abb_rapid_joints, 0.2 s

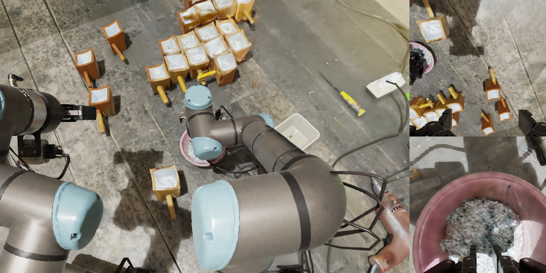R joints 100 -70 115 -135 -90 -81, 490 -1 35, -1 0 -100, -100 -2 1, 24. L joints 73 -126 111 -104 -81 -15, 379 284 443, 50 0 -87, -1 100 0, 88. Camera 29 4 1024, 45 -3 -89, -2 -100 2
T_ROB_R: MoveAbsJ [99.7,-70.1,115.2,-134.9,-89.8,-81.3], vmax, fine, tool0;
T_ROB_R: g_MoveTo 23.9;
T_ROB_L: MoveAbsJ [72.8,-126.0,110.9,-103.7,-81.3,-15.2], vmax, fine, tool0;
T_ROB_L: g_MoveTo 87.6;

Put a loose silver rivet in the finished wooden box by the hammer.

T_ROB_R: MoveAbsJ [99.7,-69.7,115.4,-135.6,-89.8,-81.3], vmax, fine, tool0;
T_ROB_R: g_MoveTo 23.8;
